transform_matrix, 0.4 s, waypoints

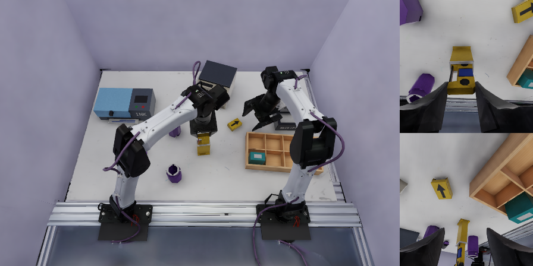R 343 -192 133, 1 15 -99, -89 -46 -7, 73. L 274 3 158, 27 1 -96, 11 -99 2, 45. Camera -150 10 957, 47 1 -88, 0 -100 -1
right matrix: 0.461 -0.887 0.006 0.343 -0.878 -0.455 0.147 -0.192 -0.128 -0.073 -0.989 0.133; gripper: 0.073
left matrix: 0.956 0.108 0.273 0.274 0.110 -0.994 0.008 0.003 0.272 0.022 -0.962 0.158; gripper: 0.045

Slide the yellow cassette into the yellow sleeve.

right matrix: 0.461 -0.888 0.006 0.343 -0.878 -0.455 0.147 -0.192 -0.128 -0.073 -0.989 0.133
left matrix: 0.962 0.100 0.256 0.275 0.098 -0.995 0.021 0.002 0.257 0.004 -0.966 0.131; gripper: 0.000
